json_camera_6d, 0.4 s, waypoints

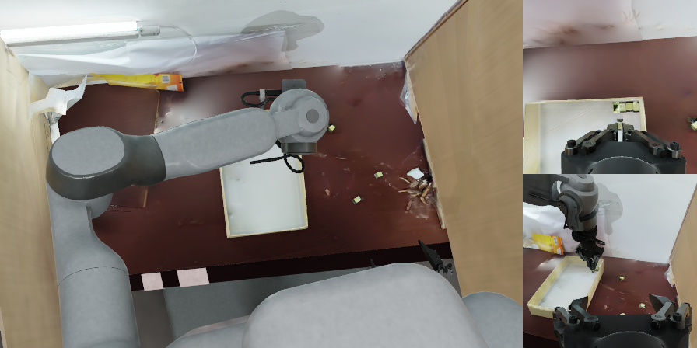R 228 133 1111, -32 -70 63, 93 -35 8, 89. L 38 -91 1345, -9 -3 99, 99 -4 9, 8. Camera 1340, 0 -17 -99
{"right": {"position": [0.228, 0.133, 1.111], "rotation": [-0.165, -0.618, -0.768, 0.932, -0.353, 0.084], "gripper": 0.089}, "left": {"position": [0.038, -0.091, 1.345], "rotation": [-0.037, -0.999, -0.039, 0.995, -0.041, 0.093], "gripper": 0.008}}

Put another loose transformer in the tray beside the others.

{"right": {"position": [0.228, 0.133, 1.111], "rotation": [-0.165, -0.619, -0.768, 0.932, -0.353, 0.084], "gripper": 0.089}, "left": {"position": [0.039, -0.097, 1.354], "rotation": [-0.047, -0.998, -0.039, 0.994, -0.050, 0.095], "gripper": 0.003}}
